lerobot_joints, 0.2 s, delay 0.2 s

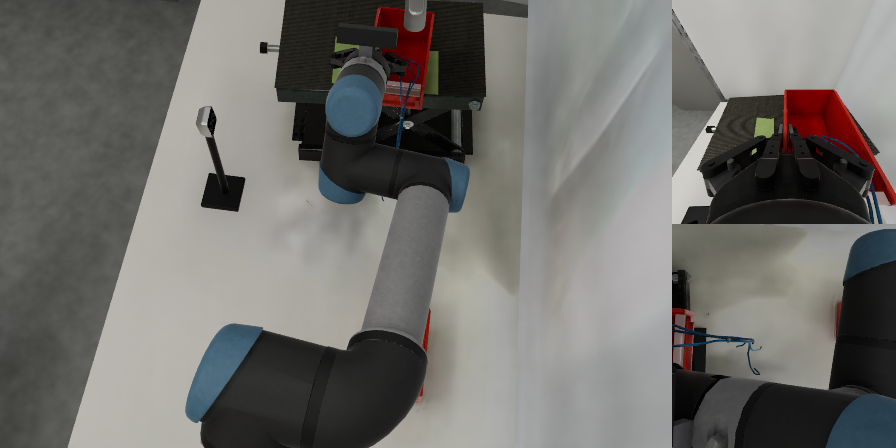R joints -187 -45 63 -163 -86 -4, 942 45 347, 82 -2 -57, -1 -100 2, 6. Camera 146 -7 1312, 43 6 -90, 14 -99 0
{"j1.pos": -186.6, "j2.pos": -45.2, "j3.pos": 63.4, "j4.pos": -163.3, "j5.pos": -85.8, "j6.pos": -4.4, "grip.pos": 8}

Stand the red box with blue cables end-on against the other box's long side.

{"j1.pos": -186.6, "j2.pos": -45.5, "j3.pos": 63.3, "j4.pos": -163.3, "j5.pos": -85.8, "j6.pos": -4.5, "grip.pos": 0}
